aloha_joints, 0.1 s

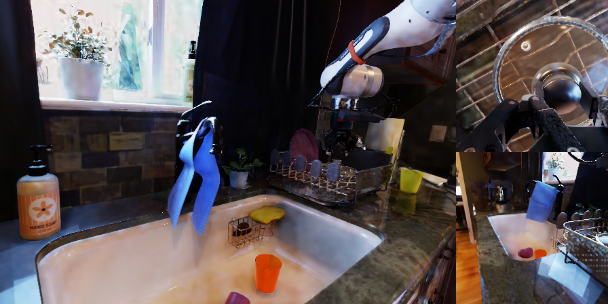R joints -15 26 -15 -98 8 123 -3, 583 -307 126, -2 1 -100, 50 87 0, 43. Camera 123 576 292, 76 -62 -18, -62 -78 8
[-0.263, 0.458, -0.257, -1.718, 0.143, 2.138, -0.061, 0.49]

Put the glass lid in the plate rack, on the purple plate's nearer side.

[-0.258, 0.453, -0.256, -1.753, 0.144, 2.189, -0.061, 0.02]
